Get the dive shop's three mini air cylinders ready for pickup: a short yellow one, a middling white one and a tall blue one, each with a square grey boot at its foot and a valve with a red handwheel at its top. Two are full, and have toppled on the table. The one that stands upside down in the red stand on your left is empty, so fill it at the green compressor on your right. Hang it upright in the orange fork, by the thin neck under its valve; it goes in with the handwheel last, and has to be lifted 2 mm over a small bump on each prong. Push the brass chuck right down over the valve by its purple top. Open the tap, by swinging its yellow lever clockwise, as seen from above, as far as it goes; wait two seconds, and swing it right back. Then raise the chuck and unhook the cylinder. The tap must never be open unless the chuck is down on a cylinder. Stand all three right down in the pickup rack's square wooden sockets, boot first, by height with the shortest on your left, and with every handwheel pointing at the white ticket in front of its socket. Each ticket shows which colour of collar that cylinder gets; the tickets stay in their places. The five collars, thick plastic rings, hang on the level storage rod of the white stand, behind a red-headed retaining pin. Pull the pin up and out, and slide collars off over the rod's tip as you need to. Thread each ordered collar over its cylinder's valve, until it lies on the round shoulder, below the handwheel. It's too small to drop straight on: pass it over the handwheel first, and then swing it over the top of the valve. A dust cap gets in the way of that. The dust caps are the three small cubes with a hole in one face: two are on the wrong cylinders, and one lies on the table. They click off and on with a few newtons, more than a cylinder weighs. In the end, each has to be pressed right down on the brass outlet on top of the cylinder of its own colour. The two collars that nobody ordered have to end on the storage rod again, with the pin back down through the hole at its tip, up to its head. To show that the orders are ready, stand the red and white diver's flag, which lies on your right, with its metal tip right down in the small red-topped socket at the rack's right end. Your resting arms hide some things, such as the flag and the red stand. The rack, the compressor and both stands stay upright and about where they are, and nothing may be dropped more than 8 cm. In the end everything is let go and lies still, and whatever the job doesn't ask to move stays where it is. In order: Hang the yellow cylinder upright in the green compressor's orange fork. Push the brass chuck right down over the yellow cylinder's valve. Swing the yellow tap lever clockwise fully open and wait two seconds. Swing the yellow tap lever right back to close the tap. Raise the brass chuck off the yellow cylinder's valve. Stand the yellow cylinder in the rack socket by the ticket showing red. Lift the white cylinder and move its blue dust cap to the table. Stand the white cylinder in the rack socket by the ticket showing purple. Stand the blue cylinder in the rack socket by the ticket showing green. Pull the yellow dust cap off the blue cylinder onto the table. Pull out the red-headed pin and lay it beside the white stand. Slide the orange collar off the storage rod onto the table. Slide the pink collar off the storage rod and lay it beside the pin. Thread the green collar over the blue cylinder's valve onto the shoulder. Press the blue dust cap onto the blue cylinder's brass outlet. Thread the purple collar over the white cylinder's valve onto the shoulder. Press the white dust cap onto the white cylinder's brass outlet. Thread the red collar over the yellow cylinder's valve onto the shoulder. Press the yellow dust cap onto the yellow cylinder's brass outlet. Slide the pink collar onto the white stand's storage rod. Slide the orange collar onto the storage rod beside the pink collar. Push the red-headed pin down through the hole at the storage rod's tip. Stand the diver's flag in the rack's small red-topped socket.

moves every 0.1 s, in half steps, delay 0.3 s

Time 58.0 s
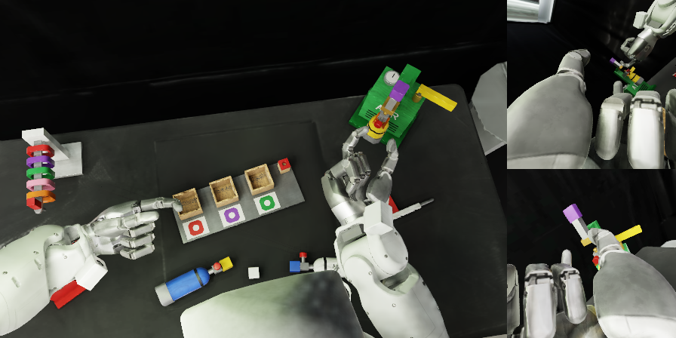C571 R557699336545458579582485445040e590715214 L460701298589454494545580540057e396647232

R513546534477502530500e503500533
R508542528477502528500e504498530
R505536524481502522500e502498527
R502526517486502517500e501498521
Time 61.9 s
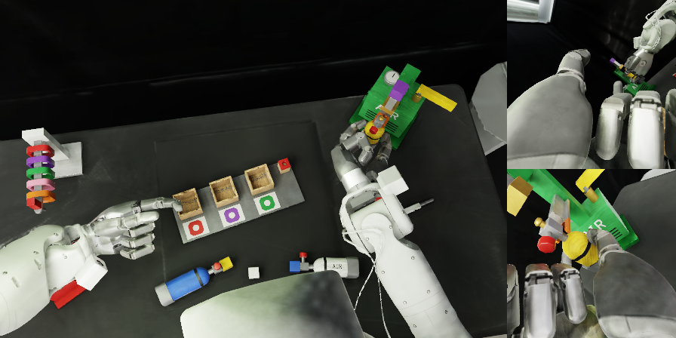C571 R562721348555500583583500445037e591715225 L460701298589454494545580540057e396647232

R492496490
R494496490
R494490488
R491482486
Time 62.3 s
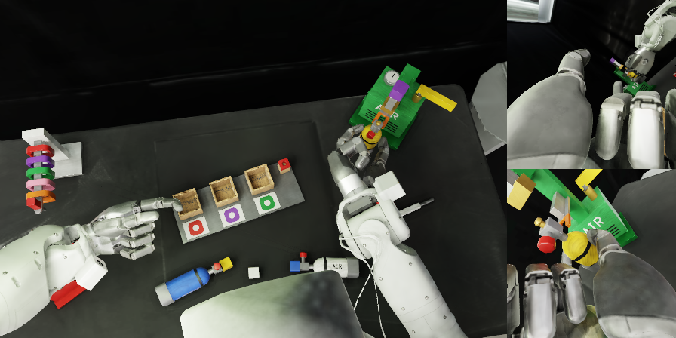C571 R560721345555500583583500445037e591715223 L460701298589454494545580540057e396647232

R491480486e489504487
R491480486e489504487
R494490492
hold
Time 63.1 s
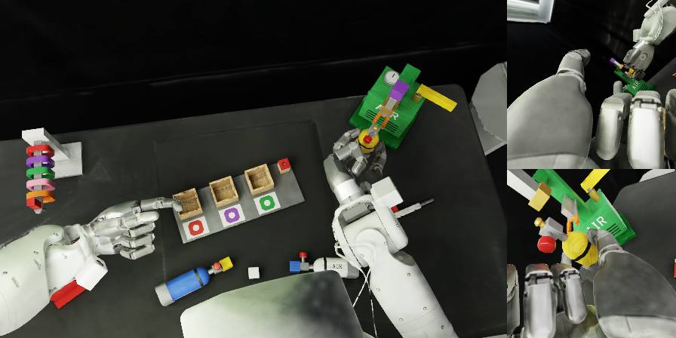C571 R558716342555500583583500445037e590715221 L460701298589454494545580540057e395647231

L404462552515470497500e485500466
L390456551519464498500e482498461
L441476524511482498500e490498479
L488496506
L502500498
hold
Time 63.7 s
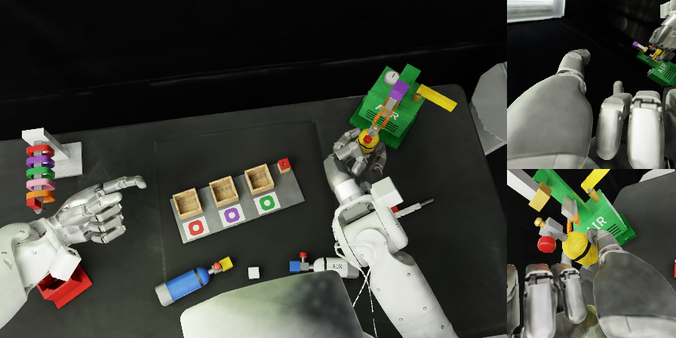C571 R558716342555500583583500445037e590715221 L443694307588453505537575555057e393646227

hold
hold
R477506503500494500490e497500505
R415518505500478502490e485504519
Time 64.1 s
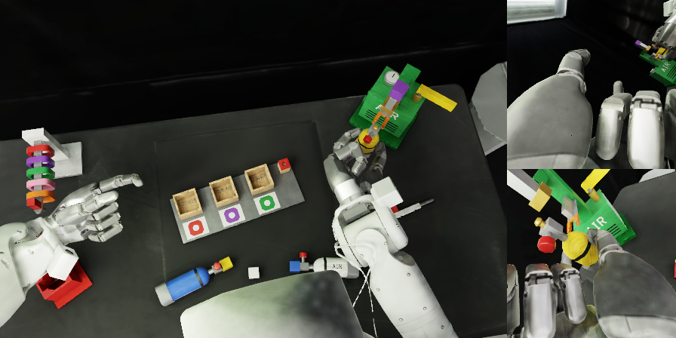C571 R558716342555500583583500445037e589715222 L443694306588453505537575555057e393647226

R337532504499458504490e472506535
R277538491499440506490e460506550
R239536466499430504490e454504559
R234534436500426500490e451500565
R253534412502426498490e453494561
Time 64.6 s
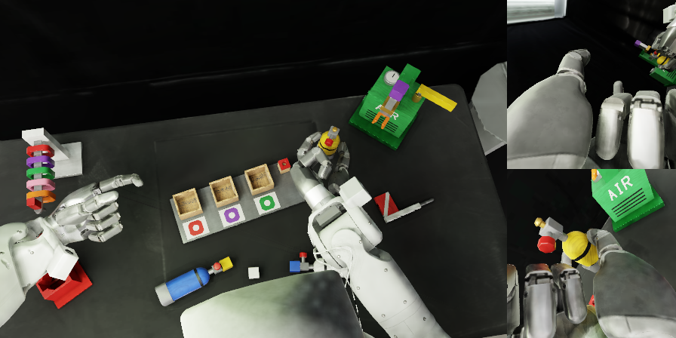C571 R526723342528502596596502472037e584716228 L443694306588453505537575555057e393647226

R298532403503434497490e457492554
R353526414503450497490e466492542
R418516447502470498490e480494526
R471506481500488498490e492498508
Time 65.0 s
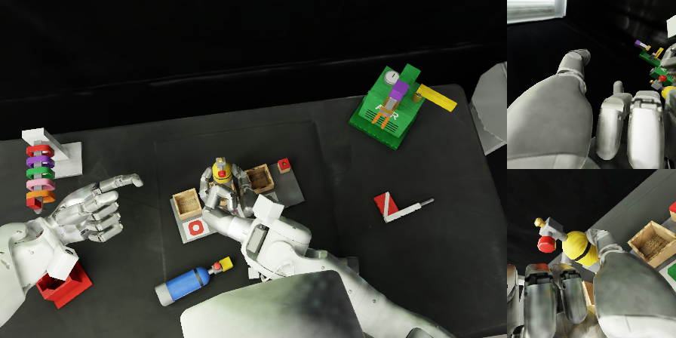C571 R474731325475501597597500525037e575716239 L443694306588453505537575555057e393647226

R495500497
hold
hold
hold
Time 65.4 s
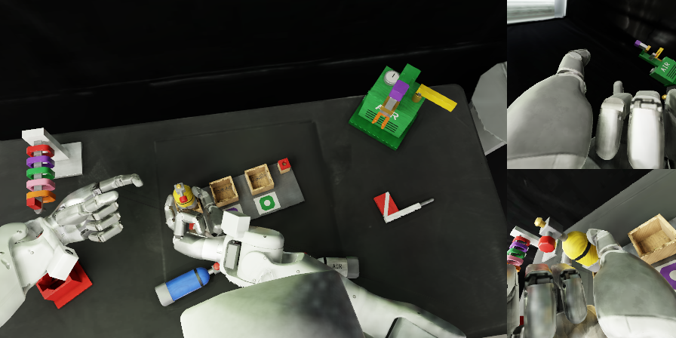C571 R463733318463501593593498537037e572715244 L443694306588453505537575555057e393647226

R500510500
R500518500
R500512500
R500510500
R500514500
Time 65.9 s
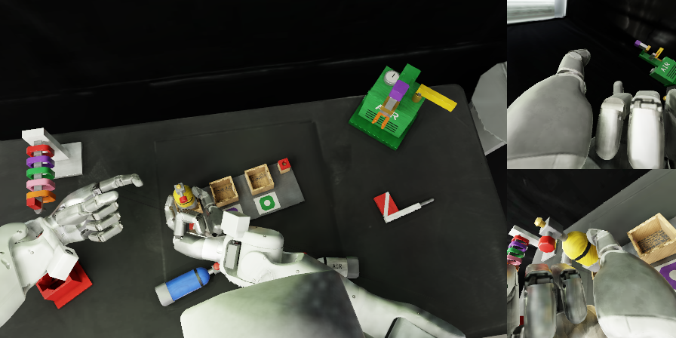C571 R463734318463501593593498537037e572715244 L443694306588453505537575555057e393647226

R498512500
R500510500
R500510500
R500510500
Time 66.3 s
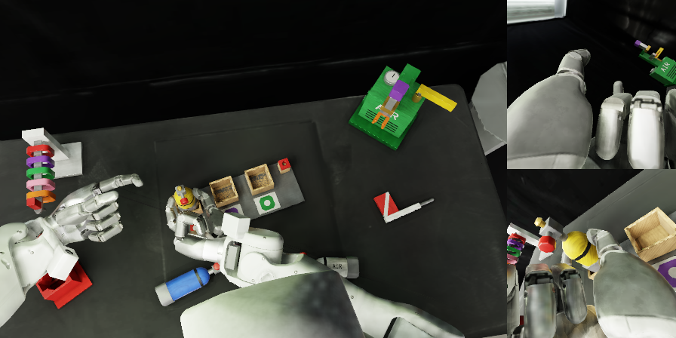C571 R463737318463501593593498537037e571715243 L443694306588453505537575555057e393647226

R500508500
R500508500
R500508500
R500508500e504496511
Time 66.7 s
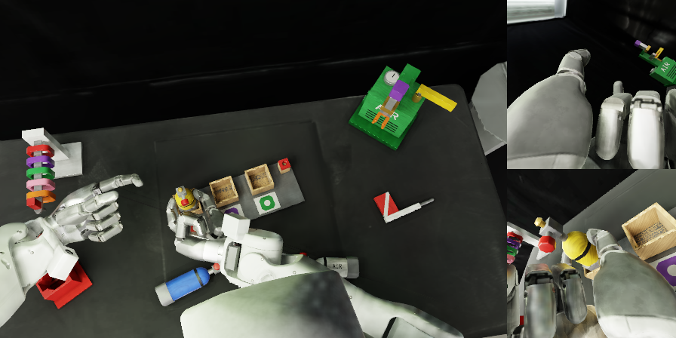C571 R463739318463501593593498537037e571715244 L443694306588453505537575555057e393647226

R500508500e504496511
R500506502
R500506500
R500506500
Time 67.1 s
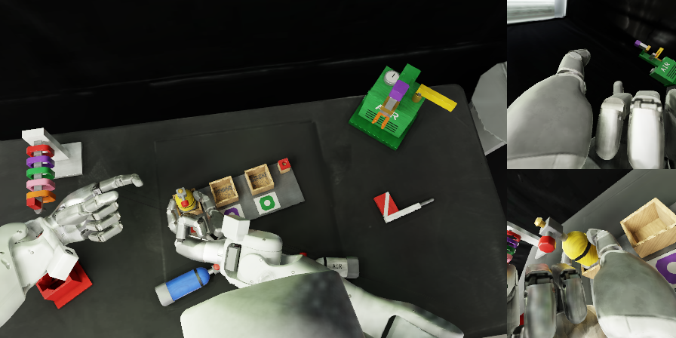C571 R463741318463501593593498537037e571715244 L443694306588453505537575555057e393647226

R500506500
R500506500
R500506500
R500506500
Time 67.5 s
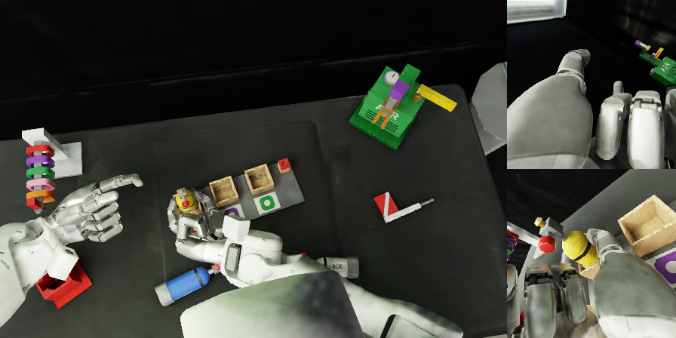C571 R463742318463501593593498537037e571715245 L443694306588453505537575555057e393647226

R500506500
R500504500
hold
hold
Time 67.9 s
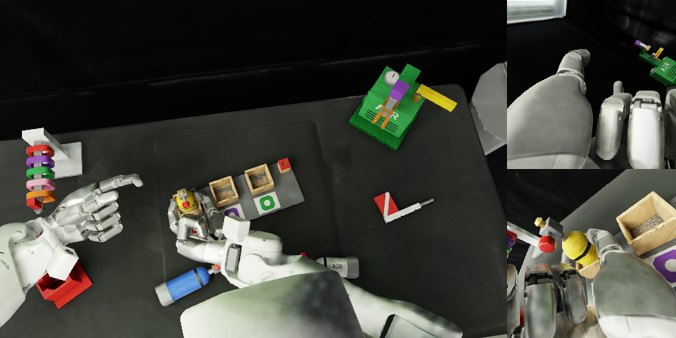C571 R463743318463501593593499537037e571715245 L443694306588453505537575555057e393647226

hold
hold
R500502500500502500524
R500502500500502500524
R500502500500500500519
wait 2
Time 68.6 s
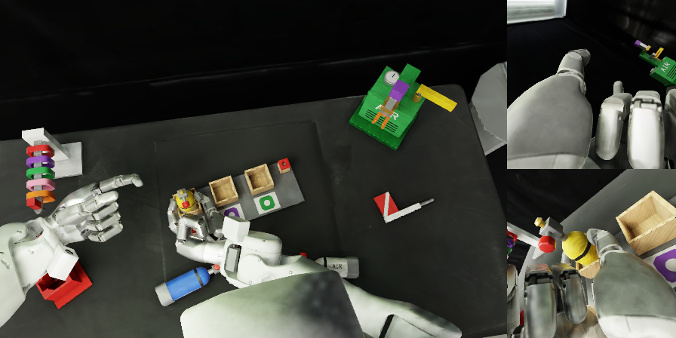C571 R463744318463501593593499537054e570715245 L443694306588453505537575555057e393647226

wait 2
R503492495
R505486487
R507486485
R507486485
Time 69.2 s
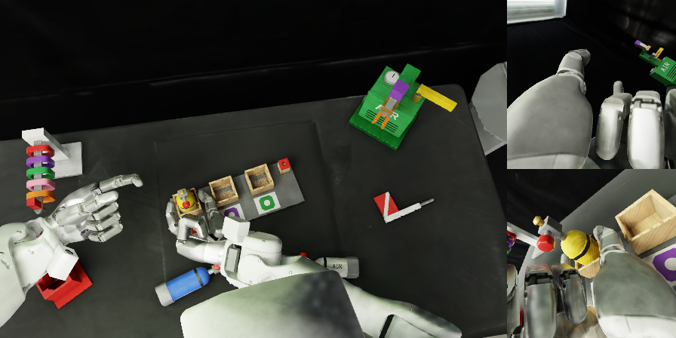C571 R463743317463500593593499537055e571715244 L443694306588453505537575555057e393647226

R507486485
R505484485
R504492491
hold
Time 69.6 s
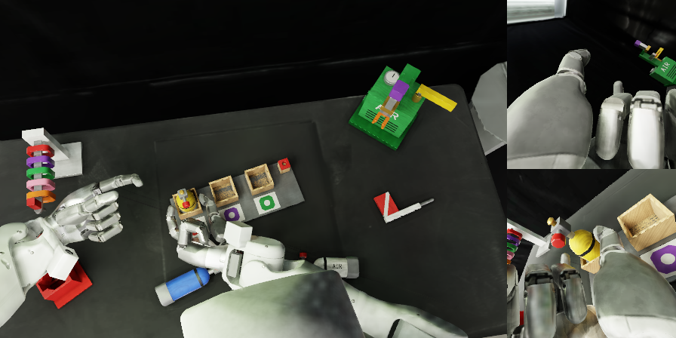C571 R464739314463500593593499537055e573715243 L443694306588453505537575555057e393647226

hold
hold
hold
R500496500502500500500e500500500
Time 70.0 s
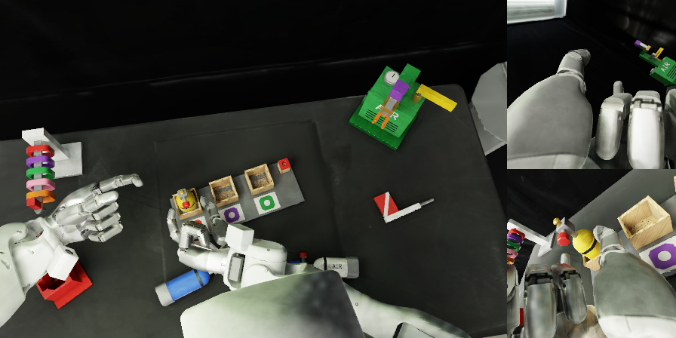C571 R465738313463501593593499537055e575715242 L443694306588453505537575555057e393647226

R498486500509496498500e504500501
R498472498518492494500e508498502
R499460496527490490500e512498501
R500452492534490487500e514498501
R500446490540488484500e516498502
R503442486545488483500e518496502
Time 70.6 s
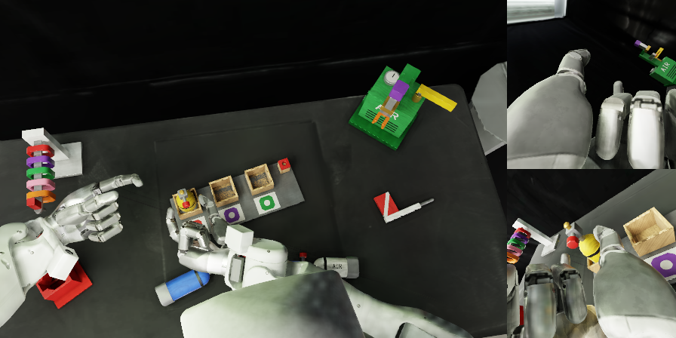C571 R464733312458490590591490541055e576715242 L443694306588453505537575555057e393647226

R505438485547488482500e520496502
R506436483550490478500e520496502
R506436481550492478500e520496502
R508438481550494480500e520494500
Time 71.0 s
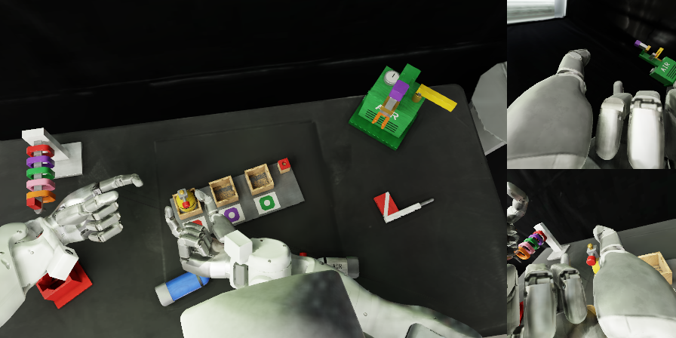C571 R465720310448468579584465541055e580714242 L443694306588453505537575555057e393647226

R510442482548496480500e520494500
R512446482545498481500e518494500
R514450485541500483500e518494500
R511458486536502486500e514496501
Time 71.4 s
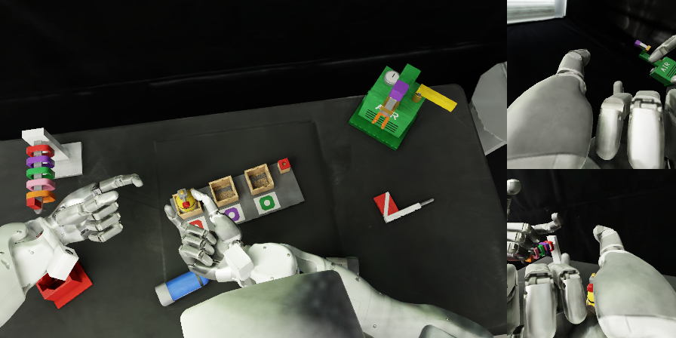C571 R466706305438450560575439526055e584713243 L443694306588453505537575555057e393647226

R509466488529502488500e512496501
R508474492521502490500e510496500
R505484495512502494500e506498501
R502496498e502500500
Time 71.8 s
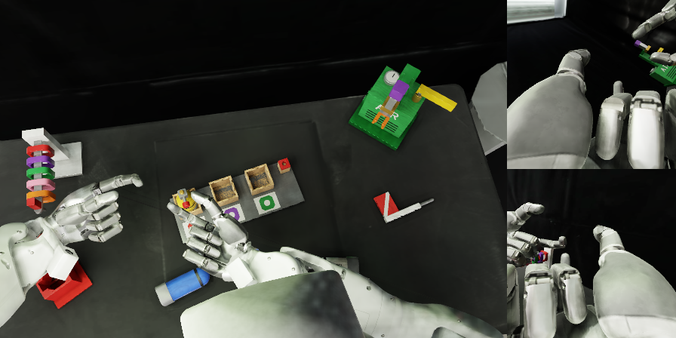C571 R469696302433442546568427507055e587712243 L443694306588453505537575555057e393647226

hold
hold
hold
hold
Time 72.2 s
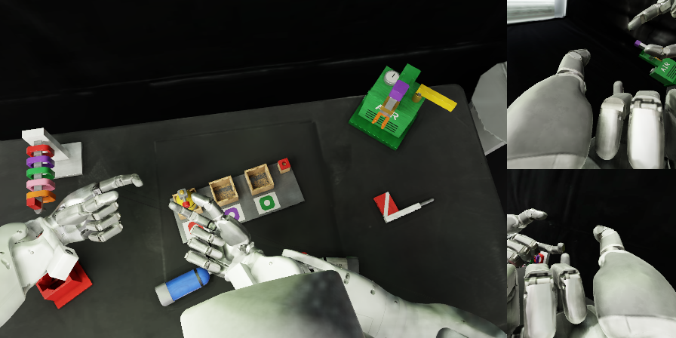C571 R469694301432441544566425502055e588712243 L443694306588453505537575555057e393647226

R504504501502500498500e506498501
R518516504508502490500e518494500
R538532506517504479500e537486498
R554548506525506469500e554478496
R570558506532508460500e567470493
R585562505537508455500e578460491
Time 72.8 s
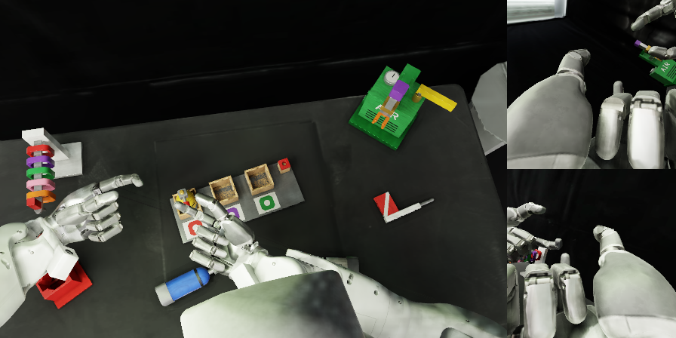C571 R474698302428444541560420496055e593710243 L443694306588453505537575555057e393647226

R596562501540506450500e584448490
R605560499543504444500e587436489
R610554494548500443500e585426488
R611546488548496441500e579418487
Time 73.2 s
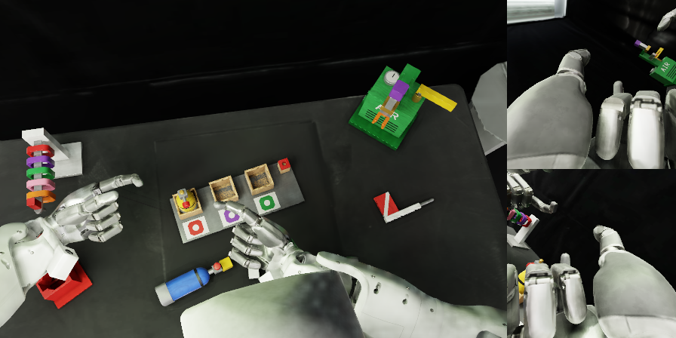C571 R491711303414461532530410469055e608701241 L443694306588453505537575555057e393647226

R608538483546494441500e572410488
R603530480546490443500e562406487
R597520477543486446500e552406487
R588514475538484451500e541406489
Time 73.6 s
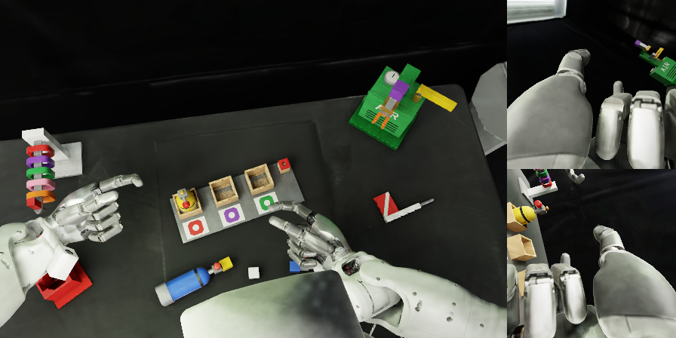C571 R517722300402497519489425434055e626682238 L443694306588453505537575555058e393647226

R576510474534482456500e530414492
R563506475529484461500e522424495
R550504478522486468500e513438495
R536502486515488479500e509454496
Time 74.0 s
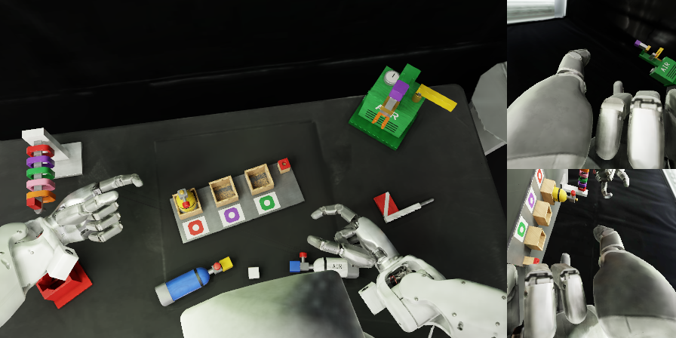C571 R533724295404524511478450416055e634666236 L443694306588453505537575555058e393647226

R520500492509494488500e505476497
R507498497503498495500e502490498
hold
hold
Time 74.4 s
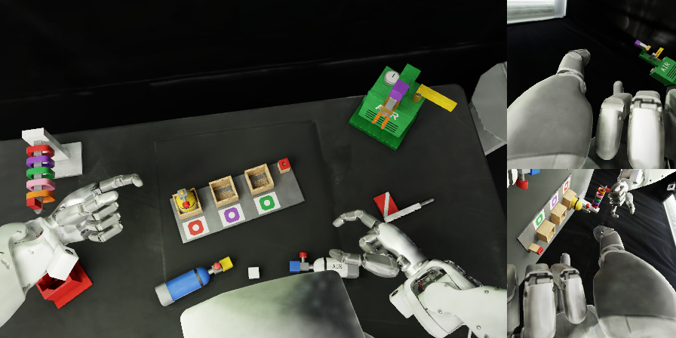C571 R541725291408540507478465409055e636656235 L443694306588453505537575555058e393647226

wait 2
R504506499502498498500e500502500
R513520495508496490500e500502500
R525538489515490481500e500500500
R538552486518486473500e500500500
